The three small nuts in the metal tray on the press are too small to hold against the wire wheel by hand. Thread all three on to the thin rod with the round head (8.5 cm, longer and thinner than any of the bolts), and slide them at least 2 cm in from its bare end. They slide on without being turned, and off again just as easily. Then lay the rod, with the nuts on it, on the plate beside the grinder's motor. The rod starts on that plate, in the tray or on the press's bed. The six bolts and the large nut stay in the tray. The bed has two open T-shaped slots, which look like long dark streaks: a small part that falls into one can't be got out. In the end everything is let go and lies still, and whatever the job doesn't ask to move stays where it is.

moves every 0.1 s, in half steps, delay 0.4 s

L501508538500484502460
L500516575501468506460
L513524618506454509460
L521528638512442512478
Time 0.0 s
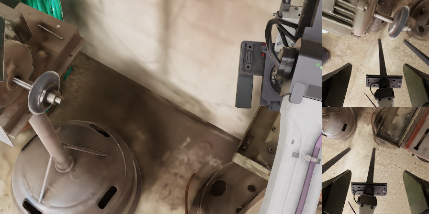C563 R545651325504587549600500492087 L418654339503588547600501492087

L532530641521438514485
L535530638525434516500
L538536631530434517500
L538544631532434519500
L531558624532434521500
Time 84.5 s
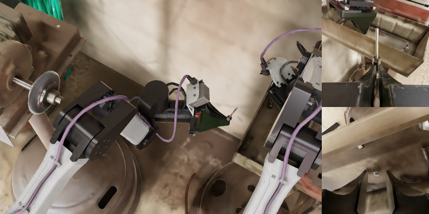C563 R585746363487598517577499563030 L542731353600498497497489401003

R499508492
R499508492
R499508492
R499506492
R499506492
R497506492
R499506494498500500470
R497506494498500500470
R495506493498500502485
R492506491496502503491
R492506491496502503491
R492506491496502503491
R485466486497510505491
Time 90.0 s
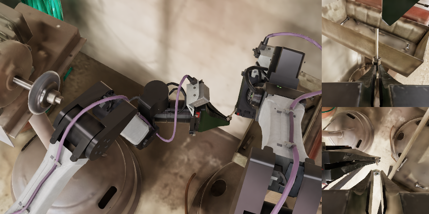C563 R544711352486581557597522492011 L542731353600498497497489401003

R502508512501506504491
R501512508
R503518506
R503520504
R502520502
R502520500
R502520500494502503491
R502520498494502501491
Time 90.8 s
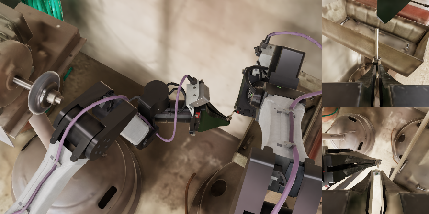C563 R544711354487580559597523491011 L542731353600498497497489401003

R500518500
R502512500
R502506500
hold
hold
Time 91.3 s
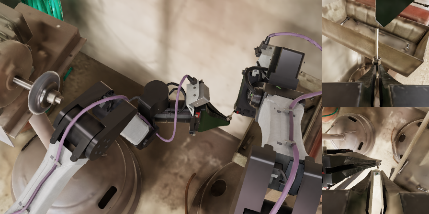C563 R544712354486580558597524490011 L542731353600498497497489401003

R502502502500498498491
R504504501
R502506502
R502506502
R503504504
R502504502
R503504504500500500491
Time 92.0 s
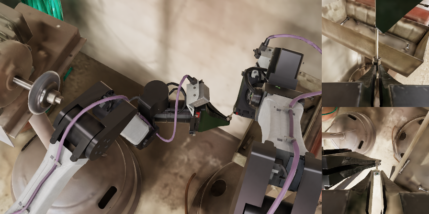C563 R544714354486581557596524489011 L542731353600498497497489401003

R503502506500502500491
R503500508502504502491
R502498512502506502491
R502494512504506501491
R504494513504506501491
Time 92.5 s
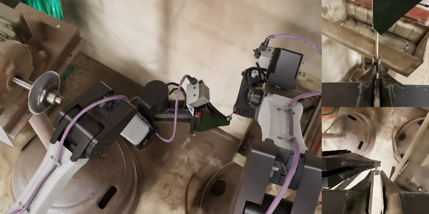C563 R544714354486581557596524490011 L542731353600498497497489401003

R504494513
R504494511
R504498511
R504502509502502500491
R503506506500500500491
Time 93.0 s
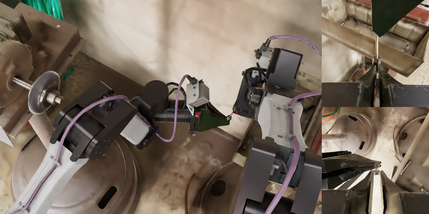C563 R544715354486581557596526487011 L542731353600498498497489401003

R502508502498500500491
R502504502
hold
hold
hold
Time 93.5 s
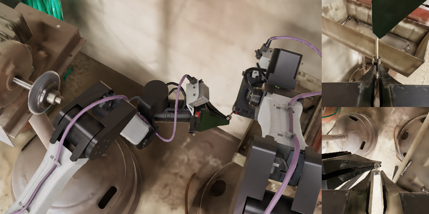C563 R544716355486581557595527486011 L542731353600499498498489401003

hold
hold
hold
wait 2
R502500502487500498491
R500502502473498497491
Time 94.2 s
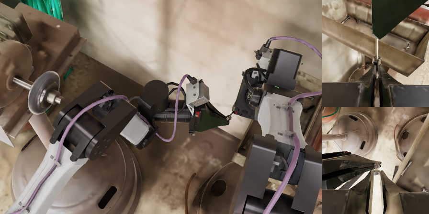C563 R544716355486581556595527486011 L542731353600499498498489401003

R500504500463494499491
R499504494457492500491 L501498494
R500508488457488500491 L504498489
R501512486457486498491 L504498487502506500499
R499520484461486497491 L504498487502506500499
R497524482465486498491 L504498487500506500499
R497520484477490496491 L504498489
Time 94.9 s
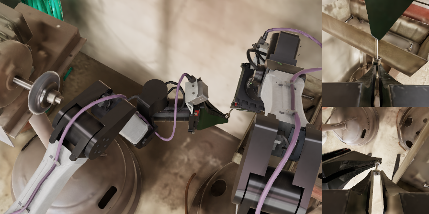C563 R543717357480590538594528483011 L542731355600499500500489401003

R500514488489492494491 L504498491
R501506494497494494491 L503498495
R502504498501496494491
R500502500501496496491
R500502500501496496491
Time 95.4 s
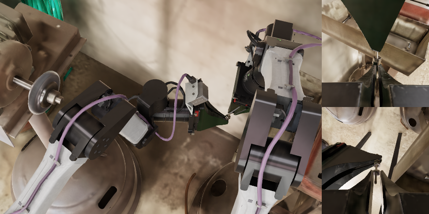C563 R542722355477596518595527482011 L542731353600499497497489401003

R500502500501496496491
R500502500501496496491
R505490515501496496514
R510476531501496496513
R509452525501496496511
R503432495 L496500513
R490434433490498502500 L490502524498490502498
R480434390486498503500 L490504522498490502498
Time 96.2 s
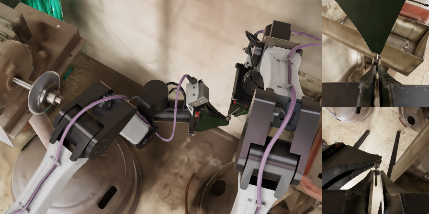C563 R543721357478596519595525484023 L543731352600499495495489401003

R477428374488500502500 L489504553493482507498
R480424380492500501500 L486506582488472514498
R485444407490500502500 L481494630484456525498
R485472415482500503500 L470486670480442536498
R492486443484500503500 L456472669486440543499
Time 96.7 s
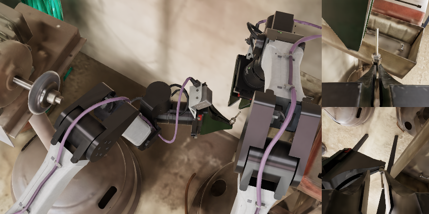C563 R543714355479595522596524486023 L544729350600498492492490401003

R495488450486500503500 L448470652488444547499
R496484456488502502500 L433484632487444551499
R496484456488502502500 L417498623485444553499
R495484460490500502500 L393512615483442554498
R497484470494500501500 L378514610483442554498
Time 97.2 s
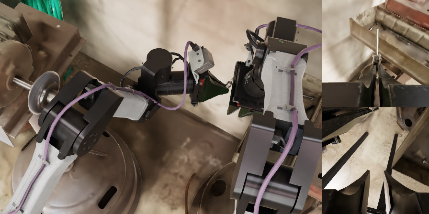C563 R541709348480595523596524486023 L540717377598510520521489403003

R501490482 L363510596481442554498
R502498489 L353504588481442554498
R501502496 L344500569481442552498
L338500558479442553498
L328504540477442551498
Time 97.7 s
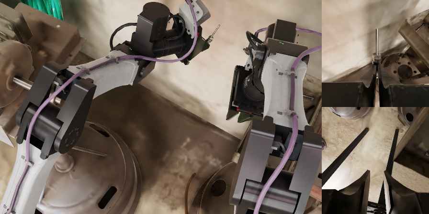C563 R540707344479596519596524486023 L524709402580533550555496416003

L322506528475442551498
L317512509471442550498
L315512499468442549498
L314512483468444547498
L314514471466444545498
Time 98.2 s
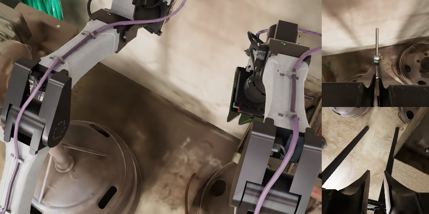C563 R540707343479596518596524485023 L496704415547554570580507440003

L316522452462442546498
L319520442459442544498
L325524430457440542498
L326536418455440541498
L341564411452444539498
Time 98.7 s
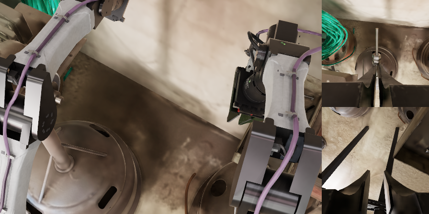C563 R540707343479596518596524485023 L464701417509570571592522467003

L357594406450448536498
L403616424456464528498
L443634441465478521498
L469624453468488516498
L480592471478492512498
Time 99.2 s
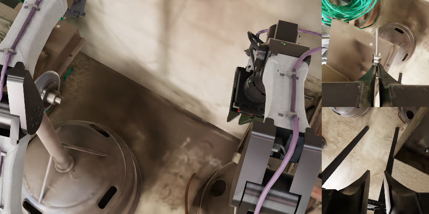C563 R540707343479596518596524485023 L435697409474578557593535494003

L486556490488492510498
L486552490489492508498
L486554488487494508498
L488554488487494508498
L490552488487496508498
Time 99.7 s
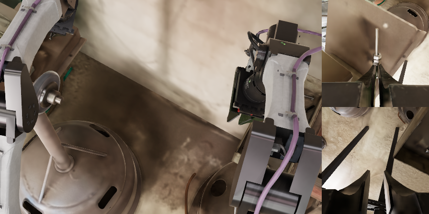C563 R540707343479596518596524485023 L429707403466582547592540497003

L492542487489496506498
L494524491492498503498
L497506492
L499502492
L499502492
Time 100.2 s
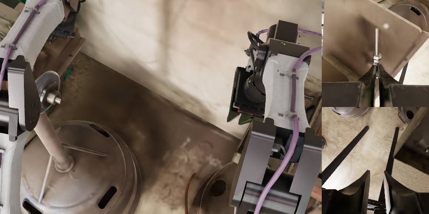C563 R540707343479596518596524485023 L427713402462582543590543498003

L499502492
L499500494
L501498496
L501498496
L499498496
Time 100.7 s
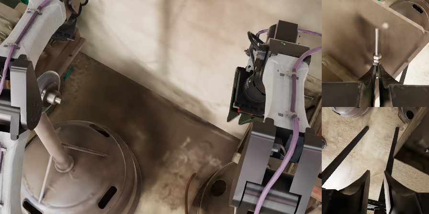C563 R540707343479596518596524485023 L427714402462582542590543498003

L499498496
L499498496
L502498498
L502496498
L502496500
hold
L500496502
L500496502
L500496502
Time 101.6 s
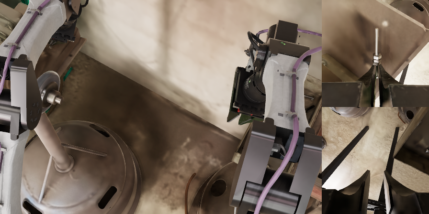C563 R540707343479596518596524485023 L427714401461583541590543497003

L503502506
L503506508
L504512509504502497498
L504514509
L504520509
L504520513
L505518517506502497498
L507520517508502497498
L507524517508502497498
L507526515506502497498
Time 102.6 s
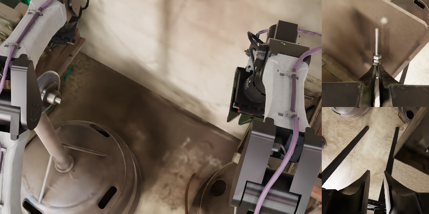C563 R540707343479596518596524485023 L427716400461583540590544497003

L507526515506502497498
L500500500500500500498
hold
L502498500
hold
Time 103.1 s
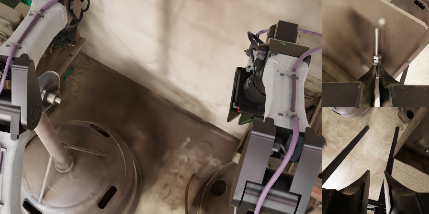C563 R540707343479596518596524485023 L427717400461583540590544497003

L502498500500500500514
L500500500500500500512
L500500500500500500510
L506502501
L508504501499502494500
L508504501499502494500
L506502501
L506502501
L507494503501502496500
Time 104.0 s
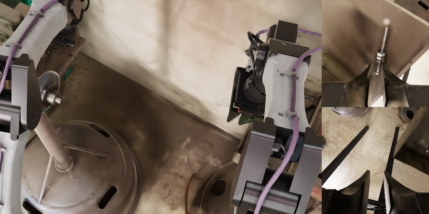C563 R540707343479596518596524485023 L426716400458582540589546498013

L509488504503502495500
L511472506507502495500
L511456506511502494500
L516434507515504493500
L520414509519504494500
L526392507524504498500
L535378504526506499500
L527400503523504502500
L515426503517502503500
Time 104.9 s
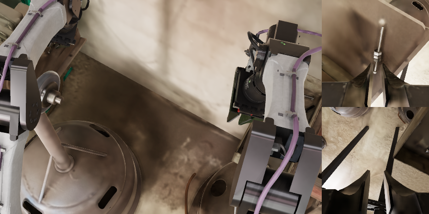C563 R540707343479596518596524485023 L428714401463583542591542497014

L499452504513498504500
L492464503509496504500
L492464503509496504500
L492464503509496504500
L491464506511496504500
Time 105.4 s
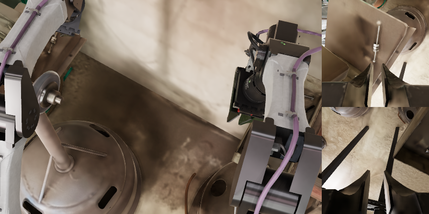C563 R540707343479596518596524485023 L433704401467580550592540496014

L493464505511496504500
L493470505509496502500
L495482505507498503500
L499496504
L498504502
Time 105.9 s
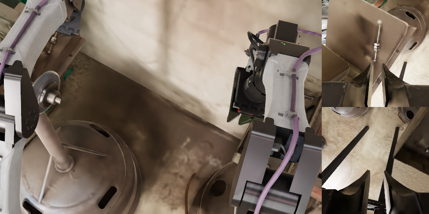C563 R540707343479596518596524485023 L433702401466579551591540497014

L500506502
L502508502
L502508502
L502506502
L502506502
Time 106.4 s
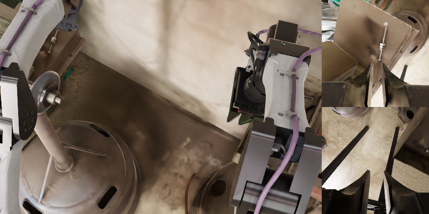C563 R540707343479596518596524485023 L432698401465577553591542500014

L502506502
L502506502
L502506502
L502508500
L500508500
L500508500
L500506500
L500504500
L500504500
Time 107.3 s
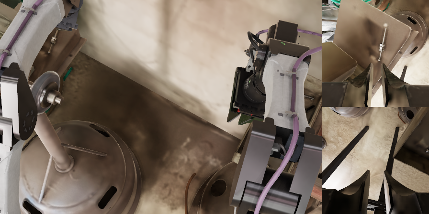C563 R540707343479596518596524485023 L432698401465577553591542500014

L500504500
L500504500
L500504500
L500504500
L500504500
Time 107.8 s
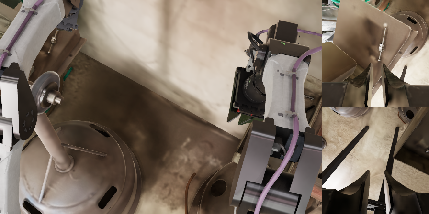C563 R540707343479596518596524485023 L432698401465577553591542500014

L500504500
L500504500
L500504500
hold
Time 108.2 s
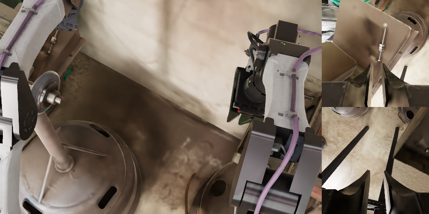C563 R540707343479596518596524485023 L432698401465577553591542500014

done
